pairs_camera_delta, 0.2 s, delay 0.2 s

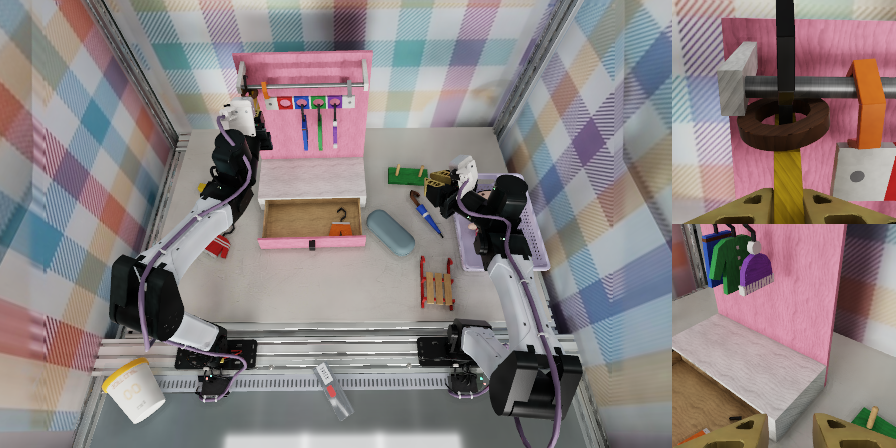R 216 -100 808, -64 -56 53, 76 -56 32, 16. L -197 -259 819, -1 -89 46, 100 -3 -3, 10. Camera 954, -1 -50 -87

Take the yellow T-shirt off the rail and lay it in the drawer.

R: rotation rx=-0.1 ry=+0.0 rz=+0.0 grip=-1 | L: position x=+1 y=+5 z=-11 rotation rx=+0.9 ry=+0.6 rz=+0.3 grip=-10
